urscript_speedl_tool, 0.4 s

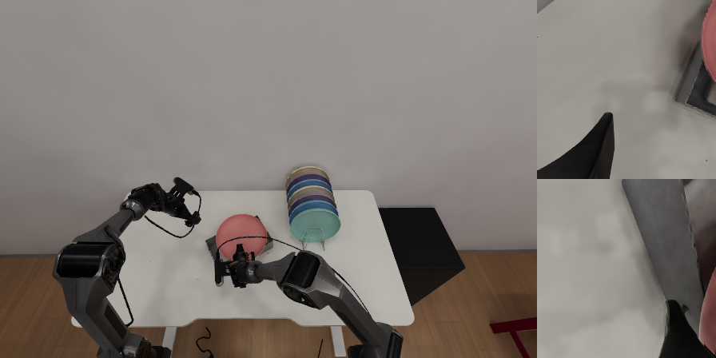R -103 935 404, -7 86 51, -9 -52 85, 29. L -290 774 519, 20 92 34, 81 4 -58, 100. Camera 1005, 0 75 66, 100 0 0

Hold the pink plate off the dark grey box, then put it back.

speedl(in_tool([-0.001, 0.001, 0.000, 0.00, 0.00, 0.00]), a=5) # right
rq_move(183) # right
speedl(in_tool([0.000, 0.000, 0.000, 0.00, 0.00, 0.00]), a=5) # left
rq_move(0) # left
